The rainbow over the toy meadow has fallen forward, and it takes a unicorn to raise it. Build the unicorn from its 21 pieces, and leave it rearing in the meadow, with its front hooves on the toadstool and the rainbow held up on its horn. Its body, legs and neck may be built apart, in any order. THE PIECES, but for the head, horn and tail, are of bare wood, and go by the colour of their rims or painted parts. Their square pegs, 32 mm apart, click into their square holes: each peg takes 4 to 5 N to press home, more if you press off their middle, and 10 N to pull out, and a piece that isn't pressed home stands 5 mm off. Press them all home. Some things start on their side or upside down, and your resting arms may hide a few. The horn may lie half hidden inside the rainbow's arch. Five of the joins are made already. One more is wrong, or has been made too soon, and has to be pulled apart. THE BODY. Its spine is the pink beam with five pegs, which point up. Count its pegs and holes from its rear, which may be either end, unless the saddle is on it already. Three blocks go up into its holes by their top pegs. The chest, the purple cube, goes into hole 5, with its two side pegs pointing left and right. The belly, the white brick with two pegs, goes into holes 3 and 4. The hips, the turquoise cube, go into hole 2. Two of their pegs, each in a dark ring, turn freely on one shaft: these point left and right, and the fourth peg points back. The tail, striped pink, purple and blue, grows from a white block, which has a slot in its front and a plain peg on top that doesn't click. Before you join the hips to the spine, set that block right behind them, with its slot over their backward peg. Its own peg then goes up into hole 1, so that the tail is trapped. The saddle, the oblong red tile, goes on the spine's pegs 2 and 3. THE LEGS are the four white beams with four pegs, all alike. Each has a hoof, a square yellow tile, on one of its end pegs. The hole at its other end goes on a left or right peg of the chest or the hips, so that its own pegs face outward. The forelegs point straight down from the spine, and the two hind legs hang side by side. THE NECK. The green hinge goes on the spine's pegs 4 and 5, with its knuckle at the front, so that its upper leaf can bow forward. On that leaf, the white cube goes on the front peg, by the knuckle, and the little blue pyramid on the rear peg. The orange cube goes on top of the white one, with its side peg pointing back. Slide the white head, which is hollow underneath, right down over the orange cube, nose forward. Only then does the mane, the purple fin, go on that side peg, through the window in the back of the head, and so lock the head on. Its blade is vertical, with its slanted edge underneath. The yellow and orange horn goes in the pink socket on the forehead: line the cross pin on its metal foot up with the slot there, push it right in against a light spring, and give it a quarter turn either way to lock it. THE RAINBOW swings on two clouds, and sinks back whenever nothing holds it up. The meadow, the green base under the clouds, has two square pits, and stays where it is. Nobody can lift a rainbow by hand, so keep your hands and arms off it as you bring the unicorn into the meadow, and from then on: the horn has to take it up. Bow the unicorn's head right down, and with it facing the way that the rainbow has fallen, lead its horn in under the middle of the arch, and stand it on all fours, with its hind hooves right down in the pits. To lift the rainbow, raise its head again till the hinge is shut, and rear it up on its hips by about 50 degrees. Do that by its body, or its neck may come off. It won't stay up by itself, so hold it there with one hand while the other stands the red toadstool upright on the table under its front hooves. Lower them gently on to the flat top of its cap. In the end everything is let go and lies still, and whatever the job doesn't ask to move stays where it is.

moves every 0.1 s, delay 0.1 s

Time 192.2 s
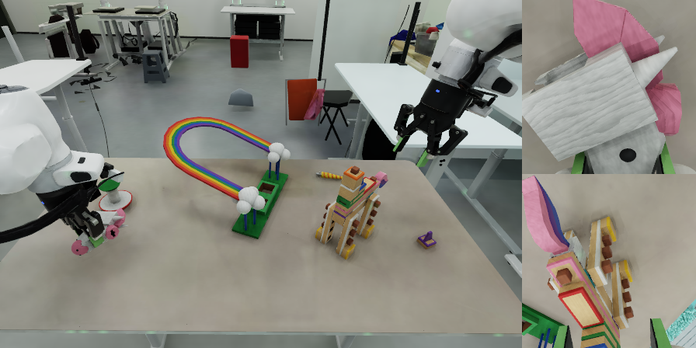C538 R585590375478597489547500412059e607510263 L408633351505600498588495453043e405512247

L559476500491508480490
L557475502491508481490
L556473501491508481490
L556472502491508481490
L557473501491508481490
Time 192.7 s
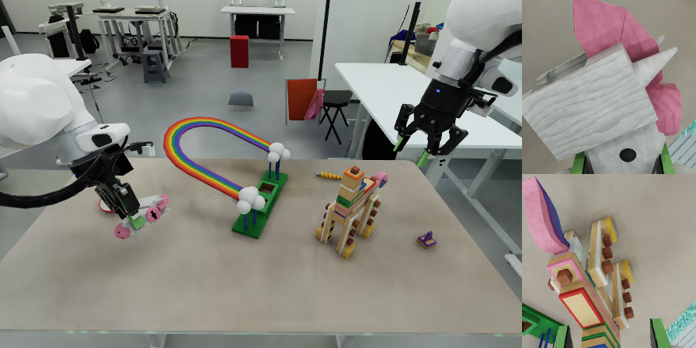C538 R585590376478597489547501412059e607510263 L436619350535592481574460445043e400511255

L556473502491508481490
L556473502492507481490
L556473501492507481490
L555473501492508481490
L556473501491508481490
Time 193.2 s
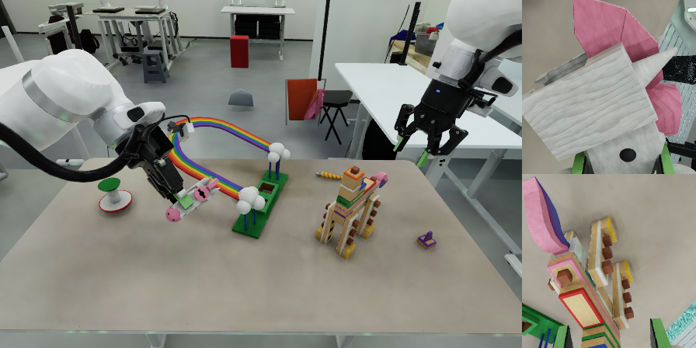C538 R585590376478597489547501412059e607510263 L466606350559571462547431445043e400510270

L555472503491508481490
L555472502491508480490
L555472502492508481490
L555473502492508481490
L556472502492508481490
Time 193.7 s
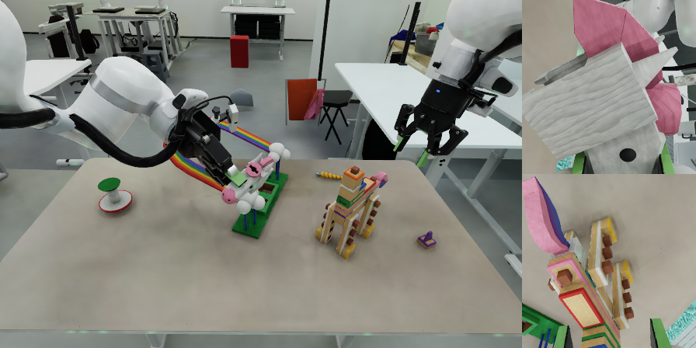C538 R585590376478597489547501412059e607510263 L498591351573537442508411455043e408515292

L555471502491508481490
L555473503491507481490
L555472503492508481490
L536486502495505488490
L517500502498503494490
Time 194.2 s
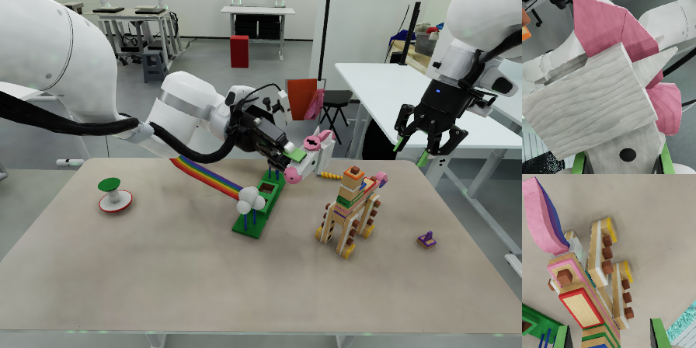C538 R585590376478597489547501412059e607510263 L526578351571503429473409469043e418525309

L500502501
L499498499
L501498499
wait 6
L516501500
L533502501
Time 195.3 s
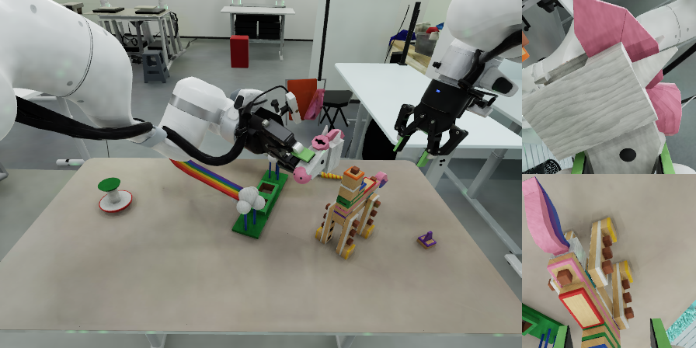C538 R585590376478597489547501412059e607510263 L529578351570500428470409471043e421529313

L545504501499499501490
L543504502
L521504503
L506505503
L497506502
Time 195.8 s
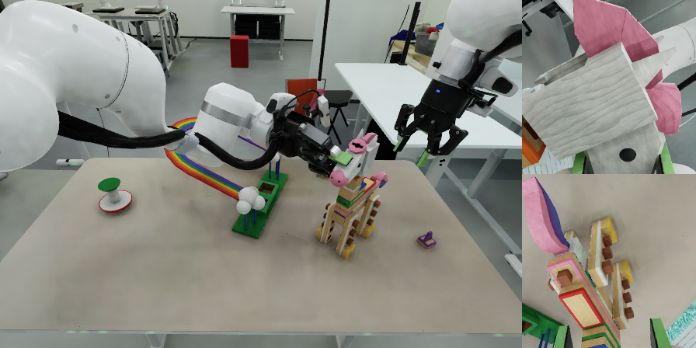C538 R585590376478597489547501412059e607510263 L546580352570500429470409471042e427534317

L498505500
L500504499
L500503500
L499507500
L499511500
